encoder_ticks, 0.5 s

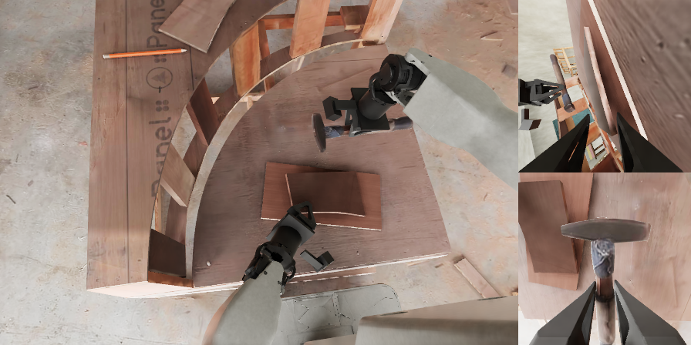R joints -25 -28 47 86 39 -37 78, 529 -81 -125, 0 16 -99, 100 0 0, 28. L joints -22 29 -31 -100 -89 -4 5, 359 55 -184, 68 -55 -49, -27 43 -86, 42. Camera 163 240 618, 35 -11 -93, -13 -99 7
1763,1733,2587,3028,2489,1630,2931,28,1803,2380,1692,905,1038,2001,2105,42

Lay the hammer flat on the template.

1766,1735,2582,3028,2491,1630,2934,0,1730,2449,1736,835,1074,2001,2097,43
